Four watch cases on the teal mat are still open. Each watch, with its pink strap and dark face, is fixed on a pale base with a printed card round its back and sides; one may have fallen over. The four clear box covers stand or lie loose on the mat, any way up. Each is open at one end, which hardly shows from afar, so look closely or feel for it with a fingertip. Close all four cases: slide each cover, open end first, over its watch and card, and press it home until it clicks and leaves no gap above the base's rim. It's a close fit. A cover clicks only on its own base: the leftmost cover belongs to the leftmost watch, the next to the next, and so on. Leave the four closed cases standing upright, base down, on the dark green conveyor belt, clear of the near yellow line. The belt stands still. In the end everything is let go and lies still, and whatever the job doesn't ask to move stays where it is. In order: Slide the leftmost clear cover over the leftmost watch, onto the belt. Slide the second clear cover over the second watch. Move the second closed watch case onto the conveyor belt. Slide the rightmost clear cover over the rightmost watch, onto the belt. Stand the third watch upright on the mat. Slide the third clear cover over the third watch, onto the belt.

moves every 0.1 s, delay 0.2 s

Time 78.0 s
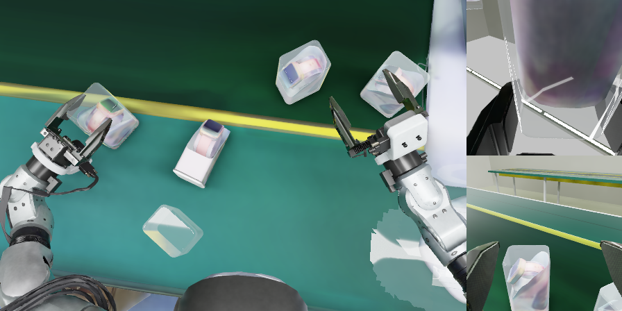C581 R539669304454500589589501546081e580656223 L440685301566490574425501567054e426666232

L497513498498499500490
L497512498
L498515497495500500490
L499519496494500500490
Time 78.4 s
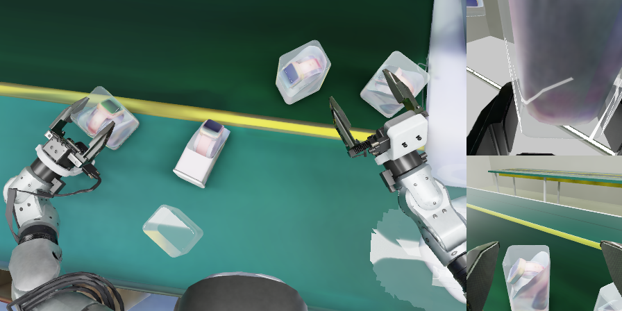C581 R539669304454500589589501546081e580656223 L440688301567490574426501567054e429670234

L500518495494500500490
L500522495492500501490
L501527494489500500490
L501527493489499500490
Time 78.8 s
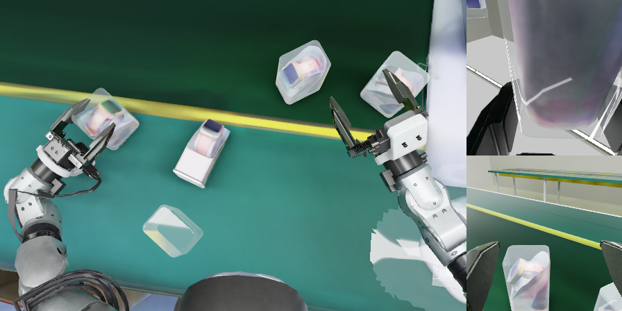C581 R539669304454500589589501546081e580656223 L440690300567490573427500568054e430671235

L501529493489499500490
L502531492488499500490
L501531492488499500490
L502530492487499500490
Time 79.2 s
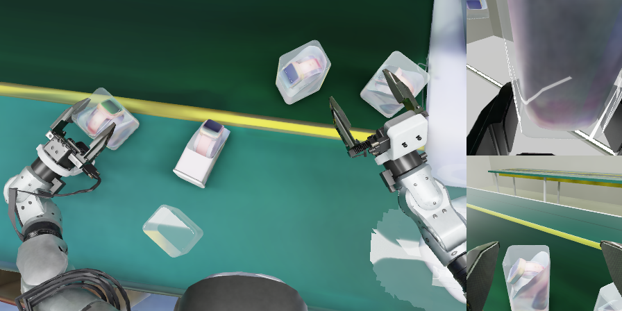C581 R539669304454500589589501546081e580656223 L440690300568490573427500568054e431671235

L499517496492498500490
L497503500497497499490
L495493501500496499490
L495484502502496499490
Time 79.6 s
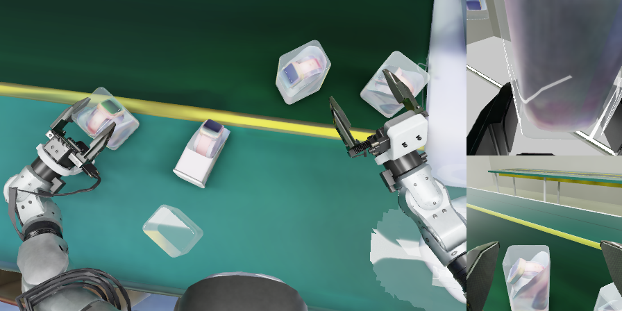C581 R539669304454500589589501546081e580656223 L440690301568490573427500568054e430671235

L496478501
L498472501
L499481501
L500491500
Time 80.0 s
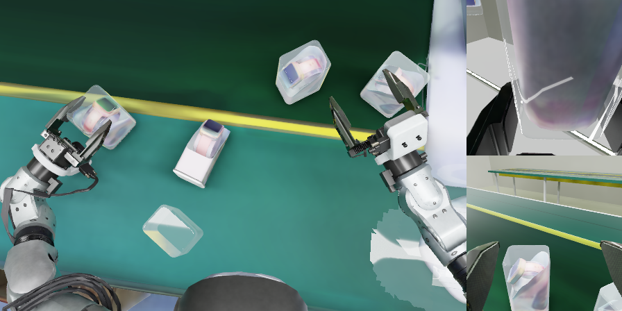C581 R539669304454500589589501546081e580656223 L439686301566491575425501566054e427668233

L499497501
L498497501
L497498501
L497497501
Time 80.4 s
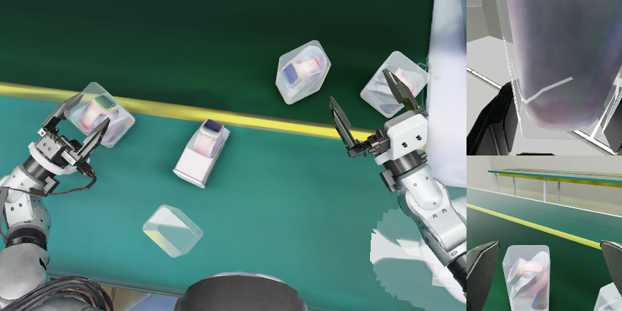C581 R539669304454500589589501546081e580656223 L440683301566490575425501566054e425665231

L497498500
L498499500
hold
hold
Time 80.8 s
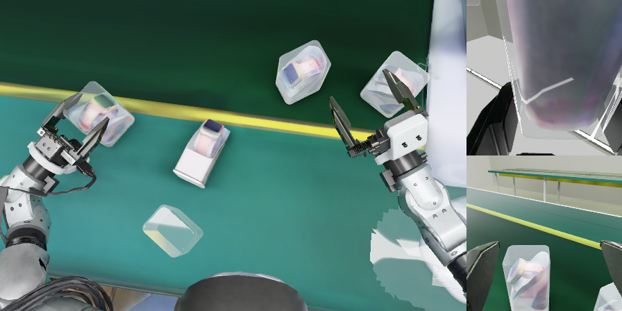C581 R539669304454500589589501546081e580656223 L439683301565490575425501566054e425665231

hold
L501499506500497500490
L503499512500494500490
L506500515500492500490
L507501516500492500490
L507501513500493500490
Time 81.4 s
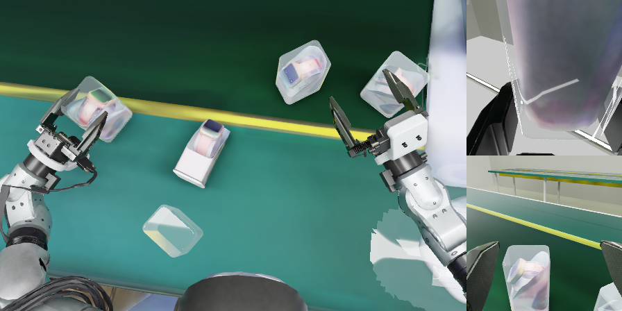C581 R539669304454500589589501546081e580656223 L439682304561490579421501561054e425665232

L507500514500493500490
L508501514500492500490
L508500516501492500490
L510501516501492500490
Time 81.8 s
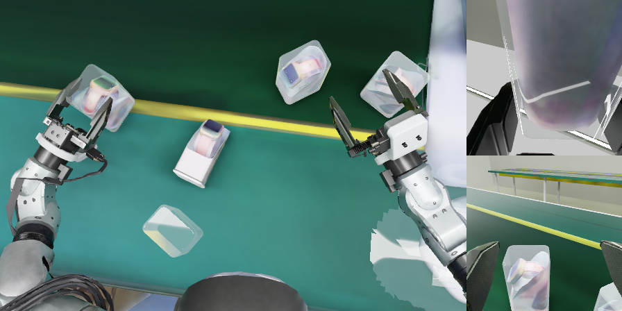C581 R539669304454500589589501546081e580656223 L440682309552490585415500552054e426664233

L508501512500494500490
L508500512500494500490
L509500513500492500490
L510499516500491500490
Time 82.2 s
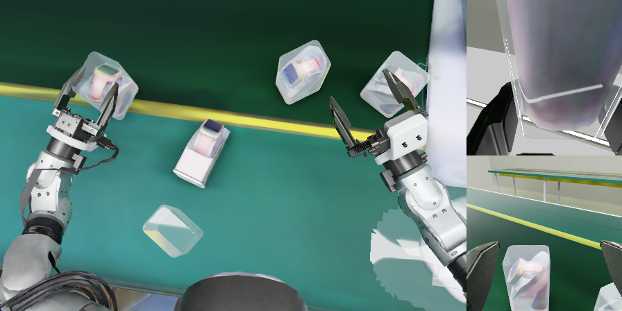C581 R539669304454500589589501546081e580656223 L441683314542490590410500543054e427665234

L511501515500491500490
L511501516500491500490
L511501516500490500490
L511500516500490500490
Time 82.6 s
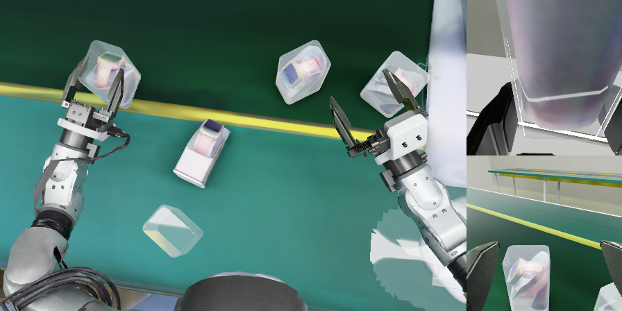C581 R539669304454500589589501546081e580656223 L443682319531490595405500531054e428665237

L511500514500492500490
L511500514500491501490
L511500514500491501490
L511500514501491501490
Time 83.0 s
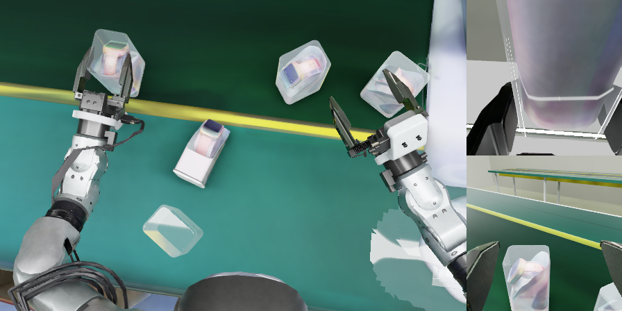C581 R539669304454500589589501546081e580656223 L445683324518490598402500518054e431667240

L510499513501492501490e511498517
L509500511500492501490e512496517
L508502509500492501490
L507507507499493500490
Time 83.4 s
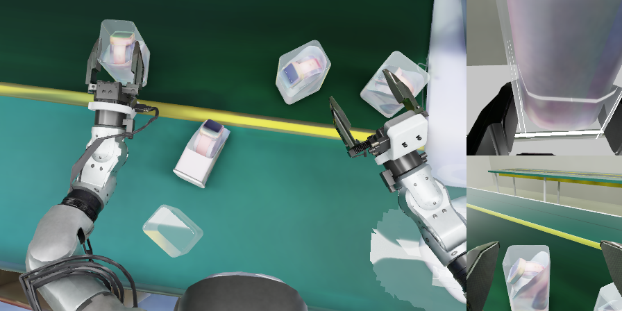C581 R539669304454500589589501546081e580656223 L448682328507489599400498507054e434668244

L507504508500494500490
L507499508501495501490
L508500508501496501490
L508498506
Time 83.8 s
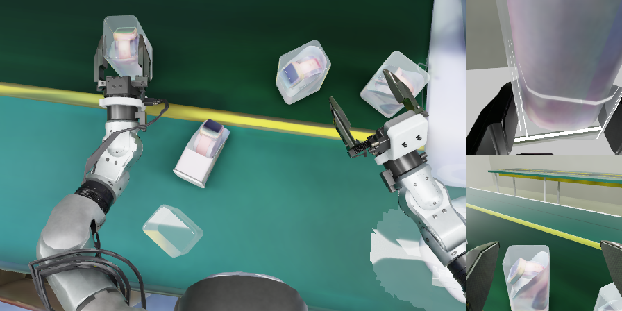C581 R539669304454500589589501546081e580656223 L449685331497490599400499497054e438668247

L507499504e507496509
L505499503e506496508
L505502502501500500490
L505504501
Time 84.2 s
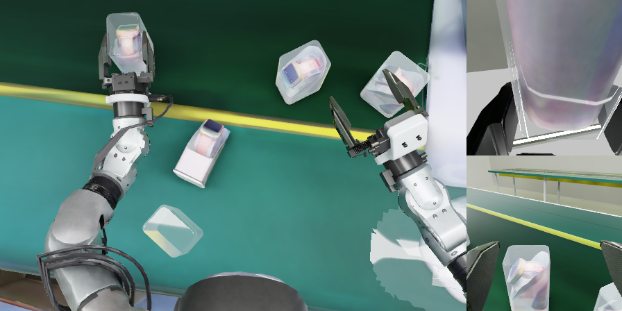C581 R539669304454500589589501546081e580656223 L449685332494490599400498493054e440669249

L506502502
L504502502
L505503501
L505501501
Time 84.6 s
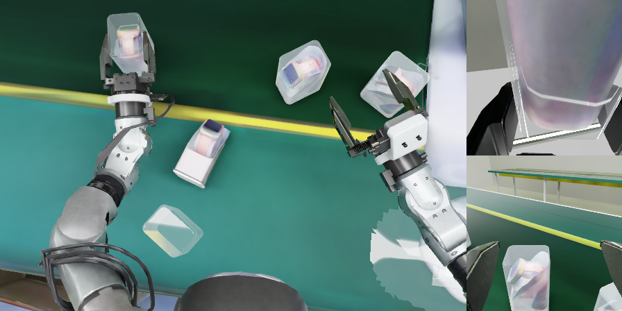C581 R539669304454500589589501546081e580656223 L449687332493490599400498492054e442669250

L505500502
L505501502
L505502501
L504502501
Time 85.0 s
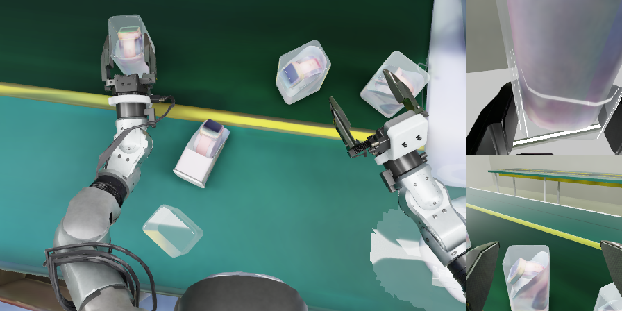C581 R539669304454500589589501546081e580656223 L450688332493490599400497492054e443670250

L505501502
L505500502
L505499502
L505498501
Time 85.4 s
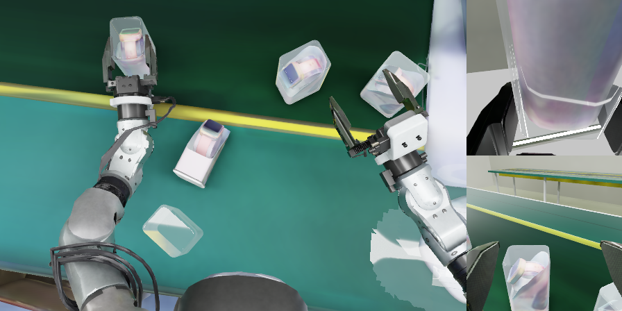C581 R539669304454500589589501546081e580656223 L450690332493490599400498492054e444671250

L506498501
L505498501
L505498501
L505498501
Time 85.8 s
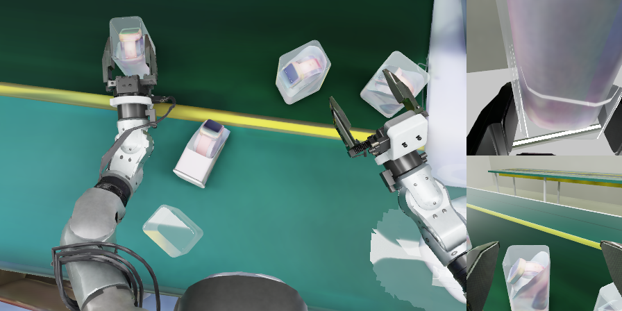C581 R539669304454500589589501546081e580656223 L450690332493490599400498492054e444672250

L504498501
L503498501
L502498501
L502499501
hold
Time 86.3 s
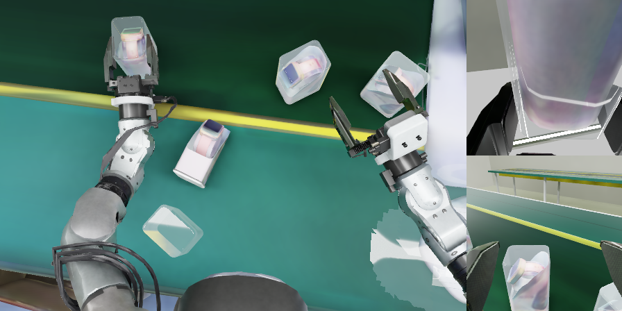C581 R539669304454500589589501546081e580656223 L450690332493489599400498493054e445672250

hold
hold
hold
L499500500500500500528
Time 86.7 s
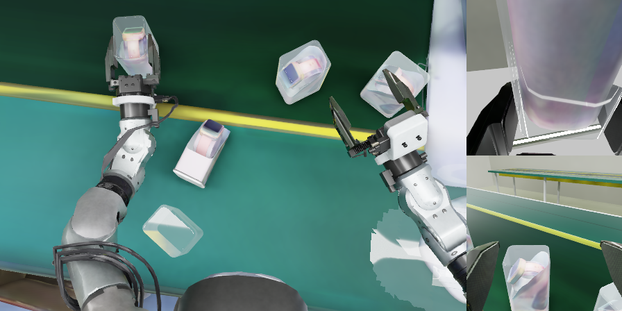C581 R539669304454500589589501546081e580656223 L451690332494489599400498493054e445672250

L499500500500500500528
L499501500499500500520
L499502499
L500502499
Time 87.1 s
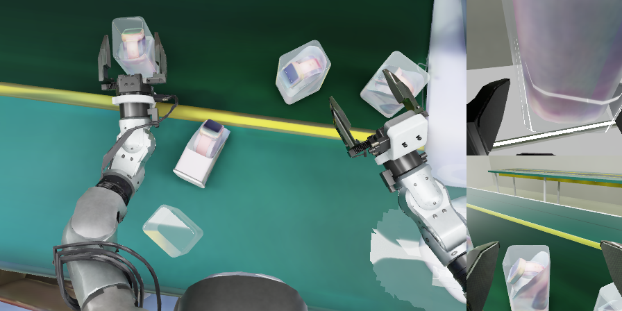C581 R539669304454500589589501546081e580656223 L451689333494488599400498494078e445671250

L501502500
hold
hold
hold
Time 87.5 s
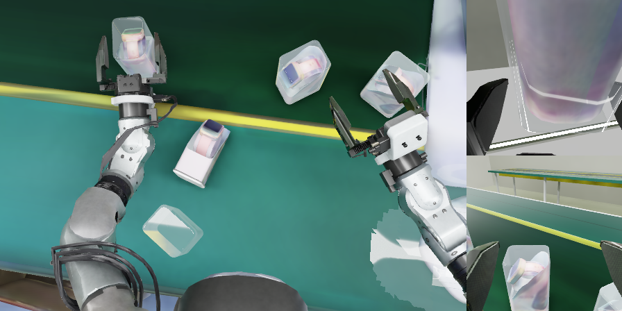C581 R539669304454500589589501546081e580656223 L450689332493489599400498493080e444671250

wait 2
L501496494
L501491489
L503487485
L507486484
L507483481
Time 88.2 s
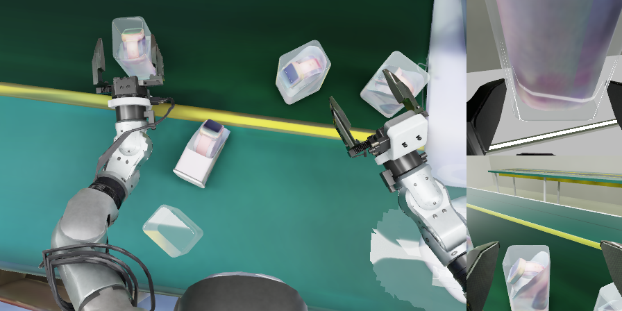C581 R539669304454500589589501546081e580656223 L449687331492490599400498492080e441669250

L507481479
L506465485
L506453492e484459497
L504444497e486455495
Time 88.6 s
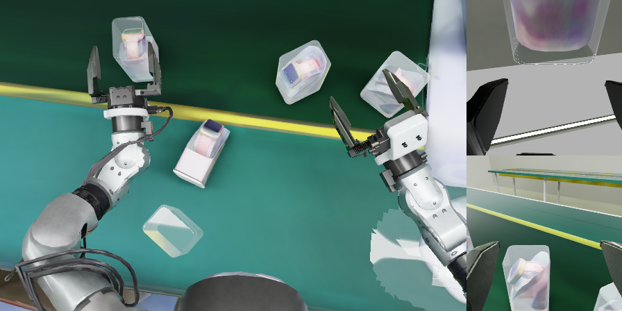C581 R539669304454500589589501546081e580656223 L450680325492489599400498492080e434661248

L504450496497501499500
L501454496496500499500
L503450498497500499500
L503467499
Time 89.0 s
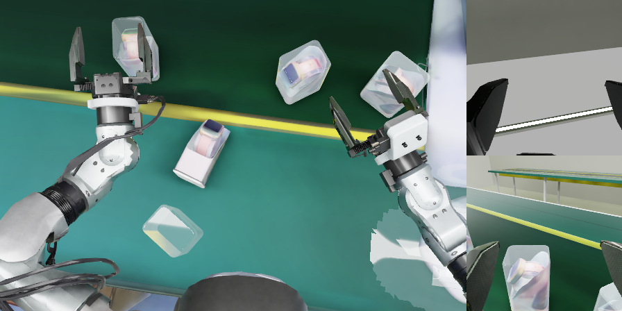C581 R539669304454500589589501546081e580656223 L450658324493486599400497492080e429647246

L504487500
L503500500
L501498500
L501498500
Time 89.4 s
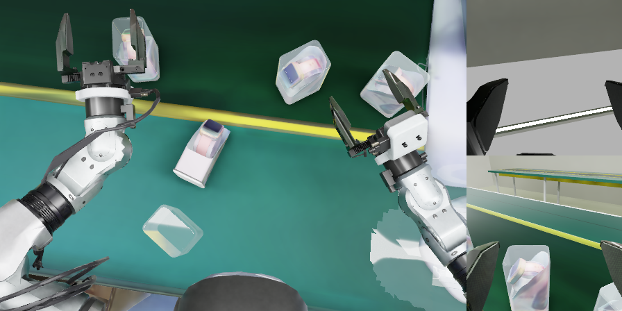C581 R539669304454500589589501546081e580656223 L451649323492489599400497492080e427640243

L501497500
hold
hold
hold
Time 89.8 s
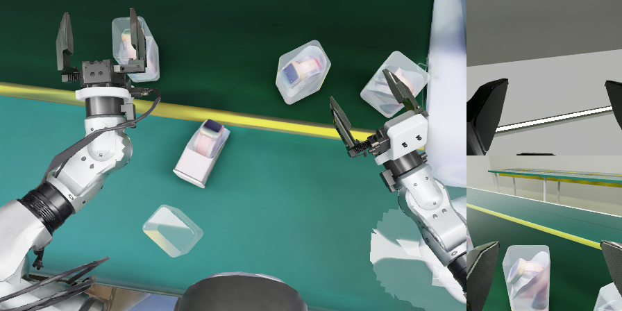C581 R539669304454500589589501546081e580656223 L451648323493489599400497492080e427640243

Le500500500
L501501501499501498500e500500500
L503501502499502495500e501501501
L505501503499503493500e501502502
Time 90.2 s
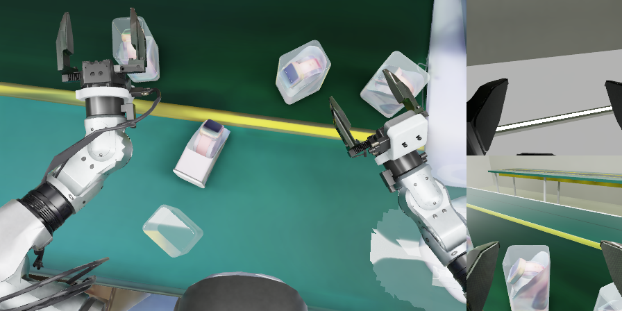C581 R539669304454500589589501546081e580656223 L451648323493489599400498492080e427640243

L507500504499503490500e502502504
L508500505498504488500e503502505
L509500507498504485500e503503505
L509500507498504482500e503504506
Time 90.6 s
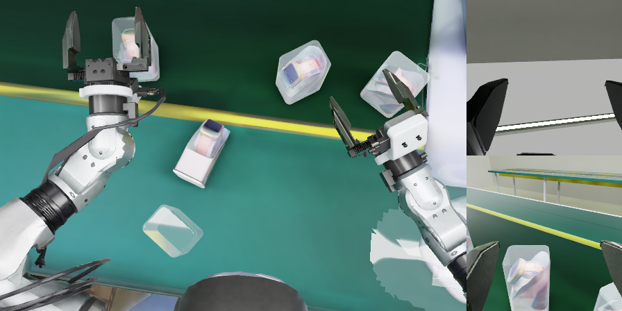C581 R539669304454500589589501546081e580656223 L453649324496492600400506496080e427641243

L510499508498504480500e504505507
L510497508498504478500e504505506
L511497508498505476500e505505507
L511497508499505474500e505506507
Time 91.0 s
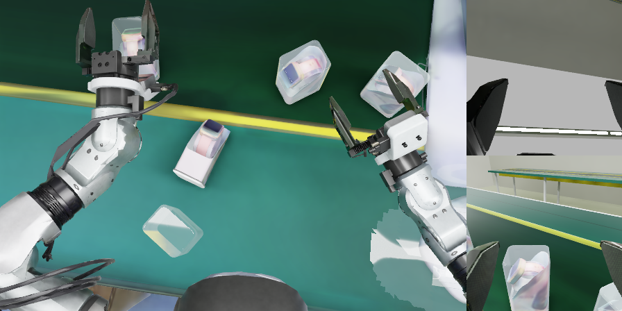C581 R539669304454500589589501546081e580656223 L457650327500496600404527501080e429642245

L510496509499504472500e506506508
L510497509499504471500e506507508
L508496509499503469500e506507507
L506498508498502468500e506508507
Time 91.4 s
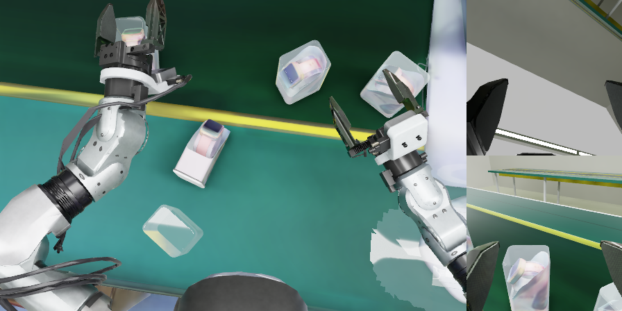C581 R539669304454500589589501546081e580656223 L462650329506500600417555505080e431645248

L504498508498501466500e507509507
L503499508498500465500e507509507
L502501508498498465500e508510507
L499504508497497465500e508510507
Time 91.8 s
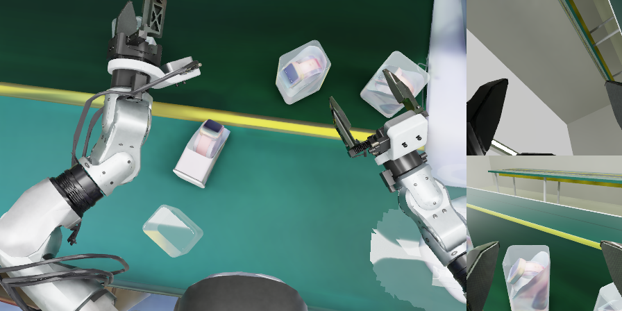C581 R539669304454500589589501546081e580656223 L465651332509502600444583503080e433648250

L498508507496495465500e508510506
L496511506495494464500e508510506
L497516504494493465500e508511505
L497520503493492466500e508511504
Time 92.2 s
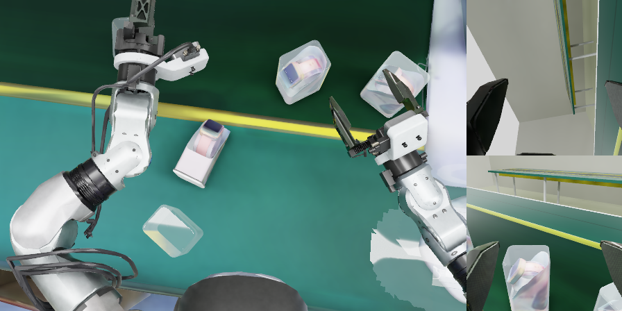C581 R539669304454500589589501546081e580656223 L466654334506505600483598496080e436652253

L498523501491491467500e509511504
L500527499490491467500e509511504
L502530496488491469500e508512503
L505532493487491470500e508511502
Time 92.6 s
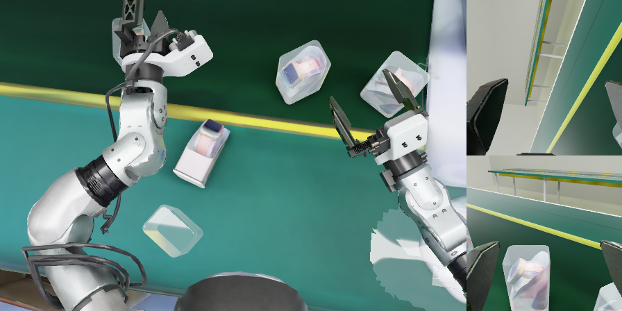C581 R539669304454500589589501546081e580656223 L465663335500515599524596485080e439656254

L508533491486491472500e509511502
L511533488485491473500e509511502
L514534486484492475500e509511501
L516532483483494477500e508510500
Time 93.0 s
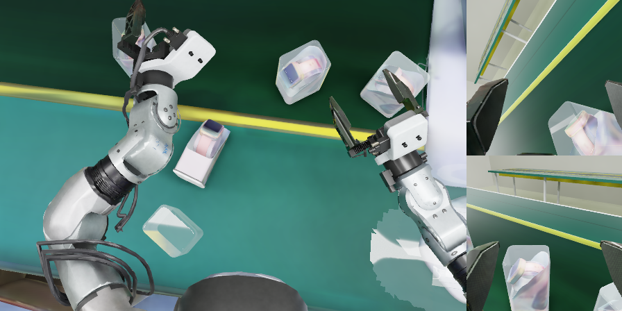C581 R539669304454500589589501546081e580656223 L467675332497533594557578475080e442661255

L519530481483495478500e507510500
L522527480483496479500e508509500
L524525479484497481500e508509500
L524522478484498482500e507509499
